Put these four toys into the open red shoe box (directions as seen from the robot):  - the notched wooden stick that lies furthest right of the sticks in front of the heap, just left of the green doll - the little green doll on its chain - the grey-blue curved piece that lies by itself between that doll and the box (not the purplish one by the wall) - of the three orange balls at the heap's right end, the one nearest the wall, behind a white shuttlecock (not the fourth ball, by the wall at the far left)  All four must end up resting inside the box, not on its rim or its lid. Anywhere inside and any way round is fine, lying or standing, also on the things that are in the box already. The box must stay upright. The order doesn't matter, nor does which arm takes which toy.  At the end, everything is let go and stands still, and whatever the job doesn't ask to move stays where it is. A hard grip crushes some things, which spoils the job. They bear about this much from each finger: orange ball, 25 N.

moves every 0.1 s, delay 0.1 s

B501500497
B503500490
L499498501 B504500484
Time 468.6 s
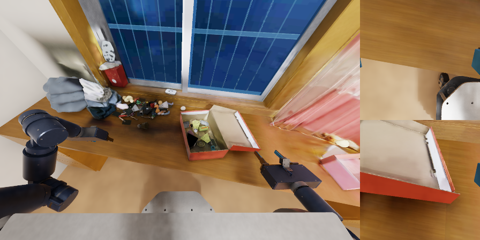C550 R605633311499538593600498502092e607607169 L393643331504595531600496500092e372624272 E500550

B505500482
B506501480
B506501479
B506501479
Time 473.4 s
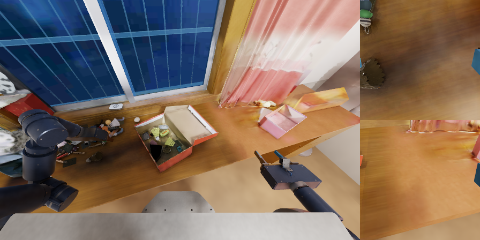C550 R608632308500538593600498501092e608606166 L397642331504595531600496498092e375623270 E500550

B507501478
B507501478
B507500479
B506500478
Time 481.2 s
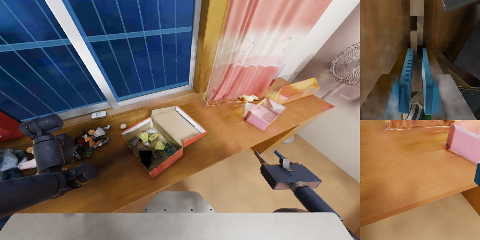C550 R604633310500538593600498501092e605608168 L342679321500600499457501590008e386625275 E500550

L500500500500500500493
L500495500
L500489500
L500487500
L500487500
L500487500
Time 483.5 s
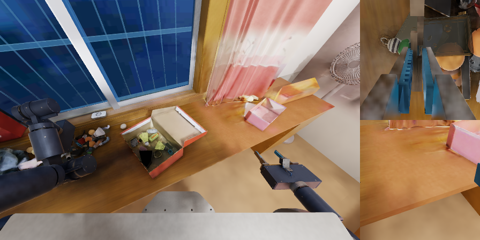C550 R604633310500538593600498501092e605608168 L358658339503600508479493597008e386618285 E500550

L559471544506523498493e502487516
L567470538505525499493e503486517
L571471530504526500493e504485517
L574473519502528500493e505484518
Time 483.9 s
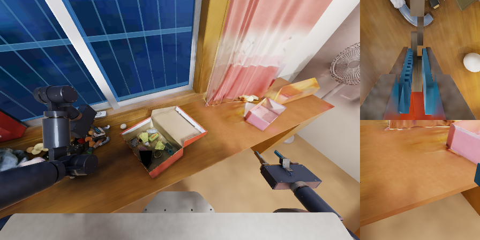C550 R604633310500538593600498501092e605608168 L383647353508599512511487599008e387613291 E500550

L573475508501527501493e506483517
L569479498499526503493e506483516
L562484489498525504493e507483515
L553489483497523505493e507485513
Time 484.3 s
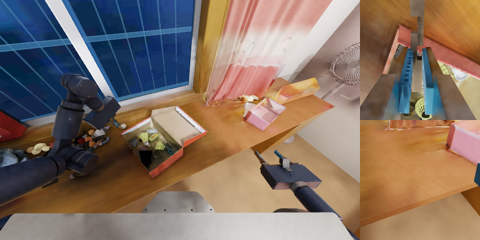C550 R604633310500538593600498501092e605608168 L414638352509599507549489587008e390606298 E500550

L544493480497521505493e507486512
L533495480497518505493e506488509
L524497481497513505493e506489508
L516498486498509504493e504492506
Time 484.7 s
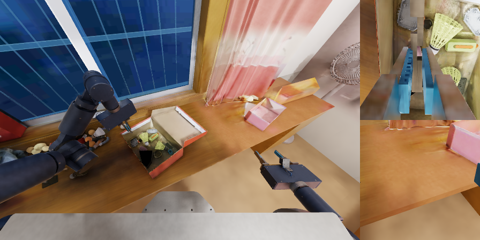C550 R604633310500538593600498501092e605608168 L430635343502600500572498570008e392601302 E500550

L508499492499506503493e503495503
L503500497e501498501
hold
hold
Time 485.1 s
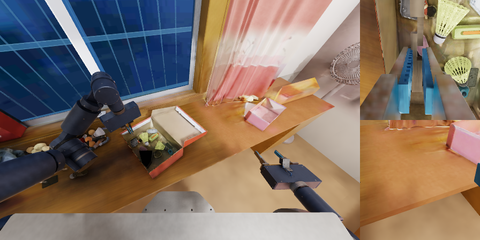C550 R604633310500538593600498501092e605608168 L431635341500600500574501567008e394600303 E500550

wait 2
L501502502e502502499
L504508505501500498493e506508496
L508517507501499497493e511516491
L509525509501499497493e517521487
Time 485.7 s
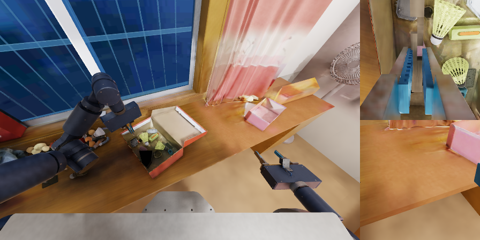C550 R604633310500538593600498501092e605608168 L433639343502600501574498567008e396603300 E500550

L507531509502499497493e521525482
L505536505e523527478
L501540501e524525476
L498541496499500501493e524523475
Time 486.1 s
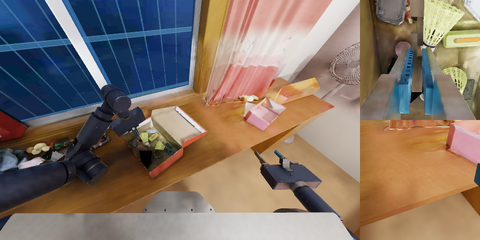C550 R604633310500538593600498501092e605608168 L435653346504600503574495567008e405613292 E500550

L496539492498500502493e523520476
L495534490498500503493e519515478
L496526490498500503493e514511483
L497516493e508506490
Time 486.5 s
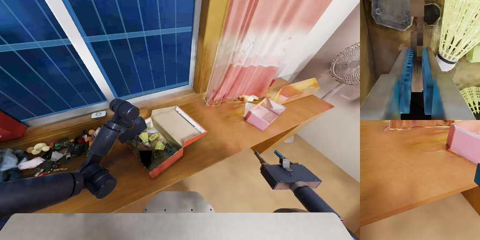C550 R604633310500538593600498501092e605608168 L433668342500600500574500567008e413619284 E500550

L499506497e503503496
hold
hold
hold
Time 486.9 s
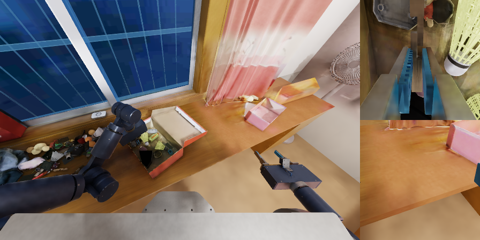C550 R604633310500538593600498501092e605608168 L432670341500600500574500567008e414621282 E500550

hold
L500503500
L500506501
L500507501
L500505500
L500501500500500500514
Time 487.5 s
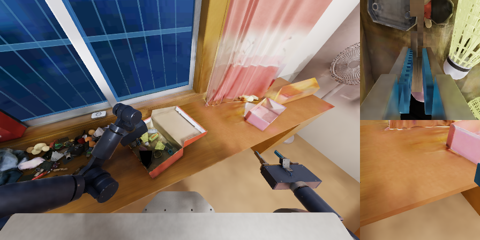C550 R604633310500538593600498501092e605608168 L433672341500600500574500567008e414621282 E500550

L500499500500500500510
L501493501500500500526e495497506
L503488503500500500523e496494509
L503487503500501501508
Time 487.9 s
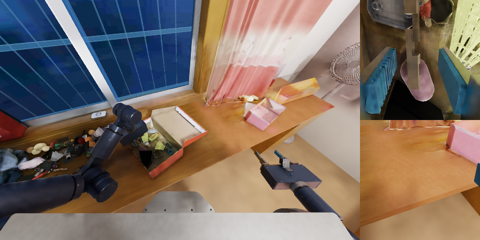C550 R604633310500538593600498501092e605608168 L433669342500600500574500567042e413620283 E500550

L503487503
L501493502
hold
hold
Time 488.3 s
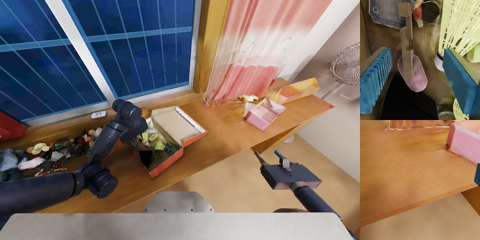C550 R604633310500538593600498501092e605608168 L434666343500600500575500567042e413618285 E500550

hold
L500497501e498499502
L499491503500500498500e492496506
L497483507501501497500e484493511
L496477508501502497500e478489516
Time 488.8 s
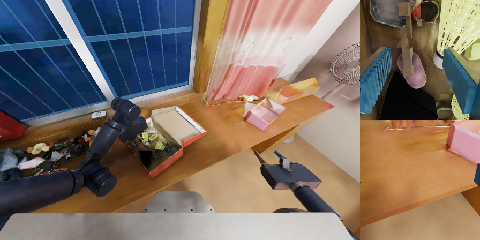C550 R604633310500538593600498501092e605608168 L433663344502600500575498566042e409616288 E500550

L493472506501503498500e473485519
L491468504501503498500e469482520
L489466500499504499500e468479520
L485467496499504500500e468476519
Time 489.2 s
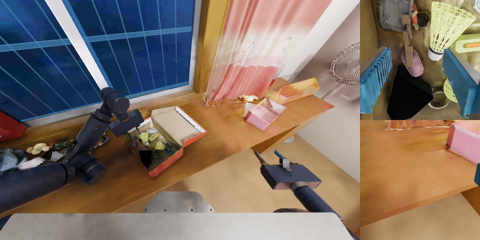C550 R604633310500538593600498501092e605608168 L430650345505600500578496563042e398610295 E500550

L484469492498504501500e468476515
L483473489497504502500e472476513
L484477490498503502500e476479509
L487483491498502502500e482484506
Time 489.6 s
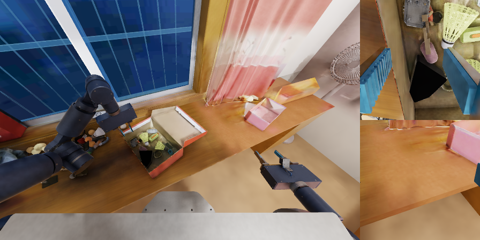C550 R604633310500538593600498501092e605608168 L423637341503600496581500559042e386600301 E500550

L492490494e490490503
L497496499e496496501
hold
hold
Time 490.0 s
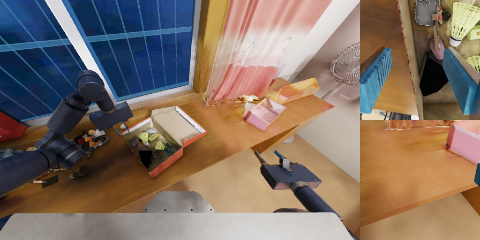C550 R604633310500538593600498501092e605608168 L421635340502600495581501558042e382598302 E500550

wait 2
L498502499500501500500e498501499
L491508499499503499500e492506495
L482515499498504497500e485511490
L473522497499505496500e478515484
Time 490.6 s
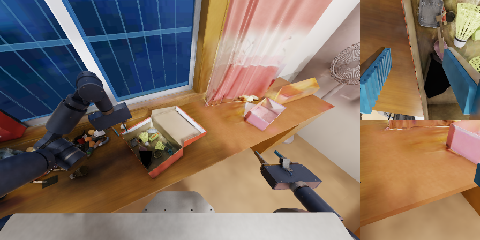C550 R604633310500538593600498501092e605608168 L415640339504600493585500553042e377601299 E500550

L465526496499506496500e473518479
L457529494499507497500e470517475
L450529492500508497500e467517471
L445528490501508498500e466515468
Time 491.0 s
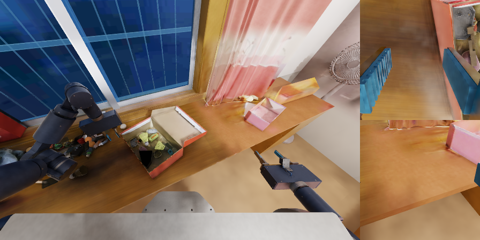C550 R604633310500538593600498501092e605608168 L396652337509599492591495542042e365607288 E500550

L442526488502509500500e466511466
L441523486503510501500e467508465
L441518486503509502500e470505466
L445513486503509504500e474501470
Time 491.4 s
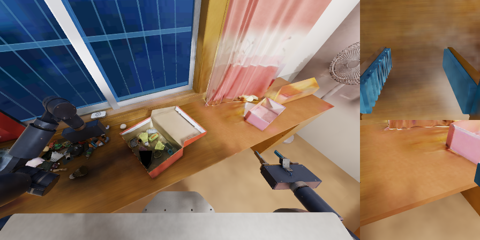C550 R604633310500538593600498501092e605608168 L371661331506600496596495527042e352610275 E500550

L450508487503509505500e477498473
L458505489502508504500e481497478
L469502492502506503500e487497484
L482501495501503502500e492498490
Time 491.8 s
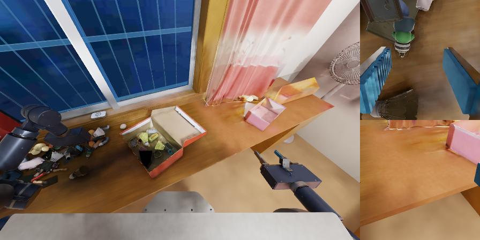C550 R604633310500538593600498501092e605608168 L356662328501600499599499517042e345610267 E500550

L494501498e497499497
hold
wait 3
L501509500500504500500e496498496
L501528499500510500500e488494489
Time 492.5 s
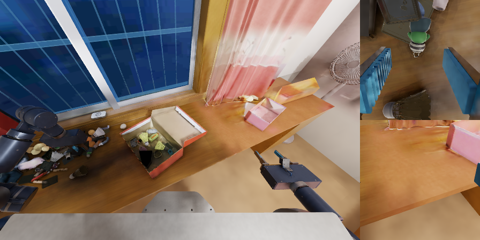C550 R604633310500538593600498501092e605608168 L354666328500600500599500511042e342609264 E500550

L501532497500510500500e487494488
L501515498500505500500e494497494
L500503499
hold
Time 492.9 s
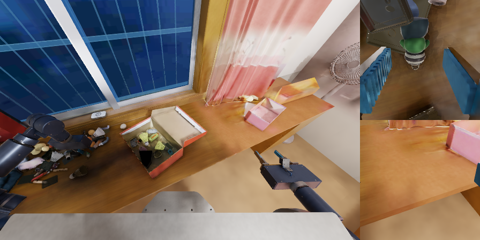C550 R604633310500538593600498501092e605608168 L355672327500600500600500504042e339608262 E500550

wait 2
L500505500
L500510501
L500512501
L500512500500499501500
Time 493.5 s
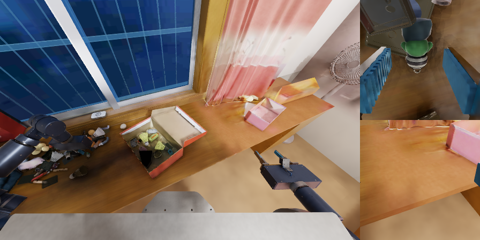C550 R604633310500538593600498501092e605608168 L354676327500600500600500504042e340608261 E500550

L500510500
L500506500
L500503500500500500460
L500501500500500500460
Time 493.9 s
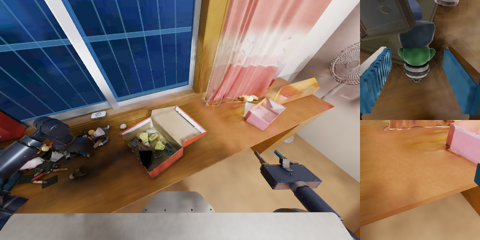C550 R604633310500538593600498501092e605608168 L354678327499600500600501505024e341609261 E500550

L500500500500500500476
L500500500500500500478
L500500499500500500478
L500500500500500499478
L500497496
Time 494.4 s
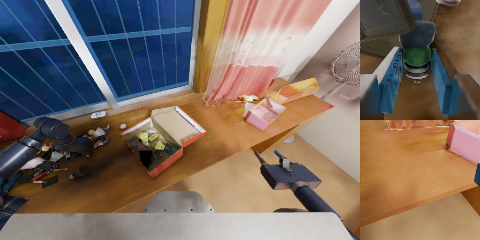C550 R604633310500538593600498501092e605608168 L354678327500600500600500505023e340609260 E500550

L500493492
L500491494
L500490496
L500490497
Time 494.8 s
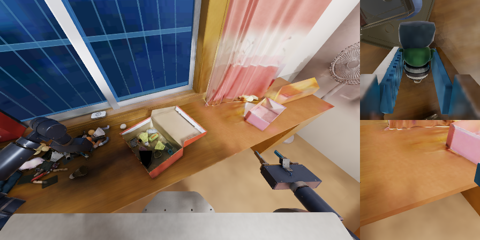C550 R604633310500538593600498501092e605608168 L354675325500600500600500505023e339609259 E500550

L500489499
L500488500
L500488500
L500489500
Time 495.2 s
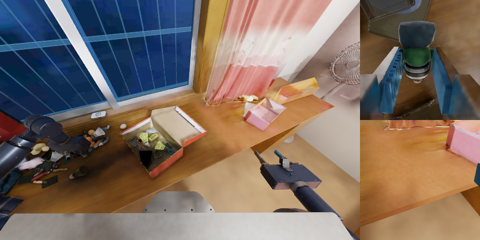C550 R604633310500538593600498501092e605608168 L354670324500600499600500505023e338607260 E500550

L500489500
L500493500
hold
hold
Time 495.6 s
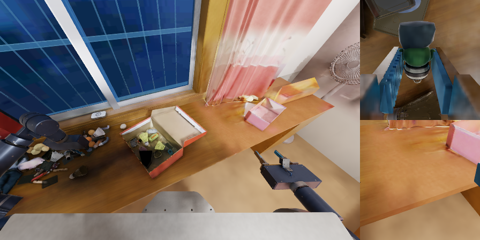C550 R604633310500538593600498501092e605608168 L355667324500600499600500505023e338606261 E500550

hold
L504500501e501501501
L516499504500498498490e505502507
L531496506499496495490e510504514
L545493508498496494490e515505521
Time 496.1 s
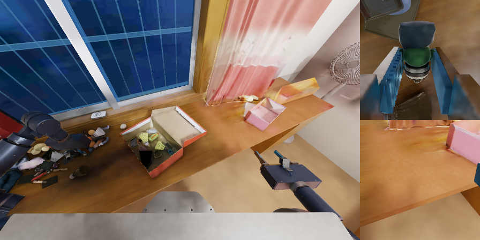C550 R604633310500538593600498501092e605608168 L361667326504600499600497509023e341607264 E500550

L557488511498496493490e520504528
L566482511497496493490e524502533
L571476510497496494490e529498538
L573470508497497496490e532494541
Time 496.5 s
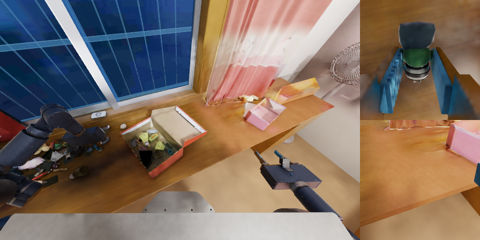C550 R604633310500538593600498501092e605608168 L393658330514599494598487518023e353607280 E500550

L571465504497499498490e535488542
L568461502498499500490e537483541
L563458499500500502490e538479539
L554458496501500504490e538475535
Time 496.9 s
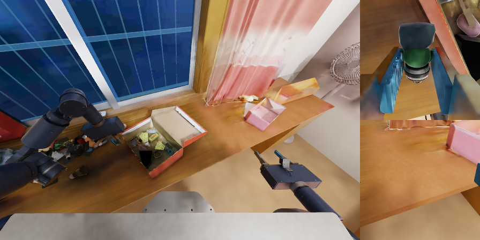C550 R604633310500538593600498501092e605608168 L419643330513599492597489521023e366601294 E500550

L545460494502500505490e536473531
L537464493504501506490e534472525
L529469494505500506490e530473520
L522474494504500506490e525477515
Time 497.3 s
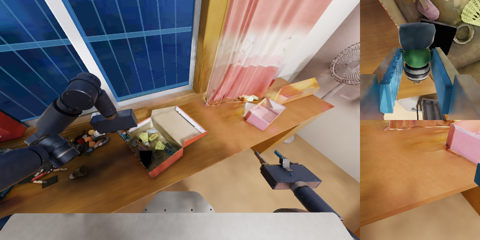C550 R604633310500538593600498501092e605608168 L436627327504600497598497521023e381590306 E500550

L515481495503500505490e519481511
L508489498502500502490e510490505
L503496499e504497502
hold
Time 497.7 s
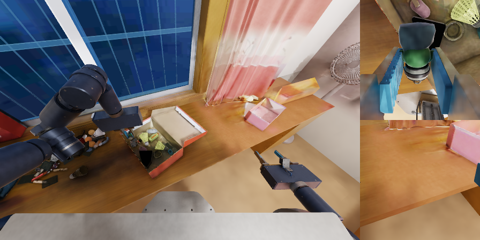C550 R604633310500538593600498501092e605608168 L439622326501600500598499521023e386585309 E500550

hold
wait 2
L503503501e503503500
L510514504e508511497
L519527507499499498490e514522493
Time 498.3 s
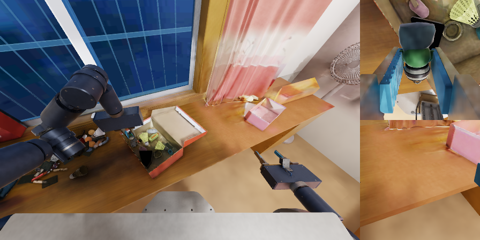C550 R604633310500538593600498501092e605608168 L441625326500600500598500521023e389588308 E500550

L525539507499498497490e520532489
L528548506e525537484
L529555504499499499490e528540479
L529557500e529539475
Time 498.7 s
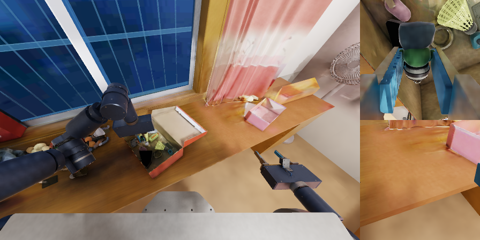C550 R604633310500538593600498501092e605608168 L454648329503600499597497523023e400603300 E500550

L525555495500500501490e528536473
L522550493e526531473
L518542491501502502490e523525474
L513531491e518518480
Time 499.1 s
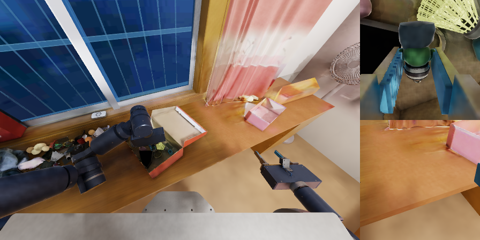C550 R604633310500538593600498501092e605608168 L462667327501600500598499522023e409614291 E500550

L507518494e510510488
L502507497e504503496
hold
hold
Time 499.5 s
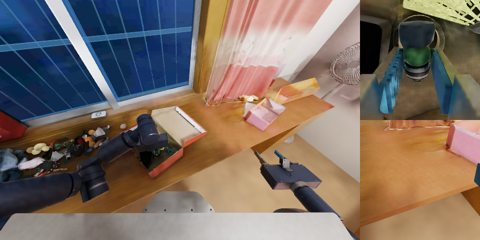C550 R604633310500538593600498501092e605608168 L463671325501600500598500521023e412618287 E500550

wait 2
L501504501500501501490
L501508502
L500506501
L500502500500500501514e507504494
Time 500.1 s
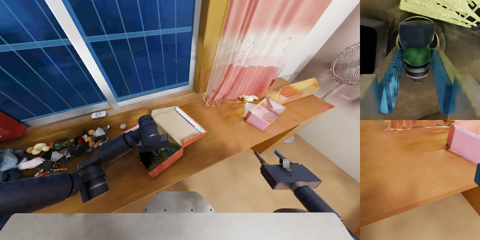C550 R604633310500538593600498501092e605608168 L464673326500600500598500521023e413618287 E500550

L500500500500500501514e509504493
L501494499500500500520
L500488499500500500511
L500486500
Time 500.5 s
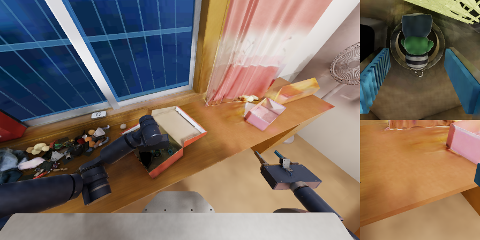C550 R604633310500538593600498501092e605608168 L464670326499600500598501520048e415618286 E500550

L500486501
L500486500
L500487500
L500493500
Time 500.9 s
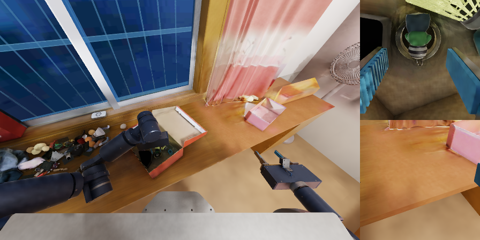C550 R604633310500538593600498501092e605608168 L464665326499600500598501520048e416617287 E500550

L501498500
hold
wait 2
L497496502e496498504
L489485507500500499500e487491513
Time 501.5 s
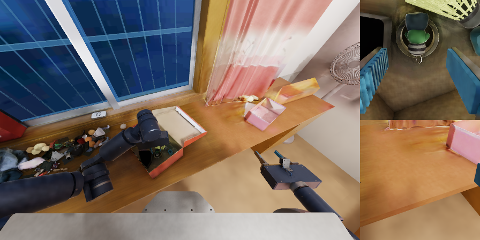C550 R604633310500538593600498501092e605608168 L464664326499600500598501520048e414614290 E500550

L479471512499499499500e477482522
L470459515e469472529
L466450513e464466530
L463447511e463462527
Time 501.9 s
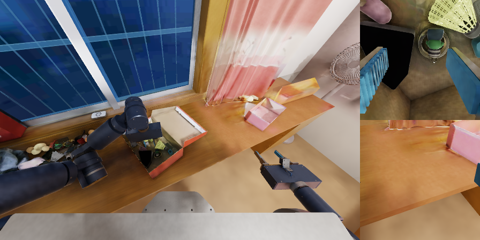C550 R604633310500538593600498501092e605608168 L450645332500600498598500521048e402603300 E500550

L465450507501501501500e466463522
L471459503e472468516
L482475501e483480508
L493490500e494492503
